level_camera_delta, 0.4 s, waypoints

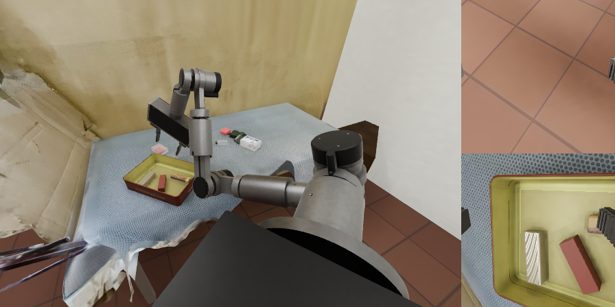R -228 401 608, -38 86 34, 83 48 -30, 80. L -639 764 -131, -63 69 36, 50 1 86, 92. Base. Head -59 35. Camera 536, 0 58 81, 100 0 0

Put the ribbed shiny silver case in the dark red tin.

R580471522505512505499 L500500500 B500500499 E501500
